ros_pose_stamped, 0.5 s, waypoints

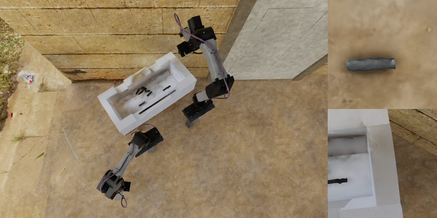R 270 -261 748, 45 -3 -89, -4 -100 1, 87. L -152 552 70, -12 13 -98, 61 79 3, 79. Camera -211 201 1585, 27 -17 -95, -54 -84 0
right_pose: {position: {x: 0.2696, y: -0.2606, z: 0.7485}, orientation: {x: 0.973, y: -0.020, z: 0.229, w: 0.009}}
right_gripper: {position: 0.0873}
left_pose: {position: {x: -0.1516, y: 0.5522, z: 0.0697}, orientation: {x: -0.320, y: -0.943, z: -0.041, w: 0.077}}
left_gripper: {position: 0.0791}

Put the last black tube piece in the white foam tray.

right_pose: {position: {x: 0.2695, y: -0.2609, z: 0.7484}, orientation: {x: 0.975, y: -0.019, z: 0.222, w: 0.011}}
right_gripper: {position: 0.0875}
left_pose: {position: {x: -0.1500, y: 0.5412, z: 0.0622}, orientation: {x: -0.316, y: -0.945, z: -0.031, w: 0.078}}
left_gripper: {position: 0.0793}
